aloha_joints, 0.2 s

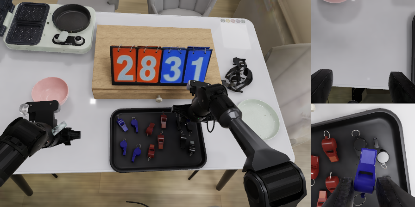R joints 14 92 -67 -1 58 25, 329 -214 121, 16 5 -99, -18 -98 -7, 23. L joints -28 70 -56 11 58 -32, 253 195 197, 39 0 -92, -2 -100 -1, 59. Camera -9 -8 869, 47 -11 -88, -6 -99 10
[-0.497, 1.223, -0.972, 0.184, 1.018, -0.565, 0.71, 0.237, 1.601, -1.178, -0.017, 1.016, 0.440, 0.28]

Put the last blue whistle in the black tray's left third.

[-0.497, 1.223, -0.972, 0.184, 1.018, -0.565, 0.71, 0.411, 1.704, -1.227, 0.161, 1.009, 0.285, 0.00]
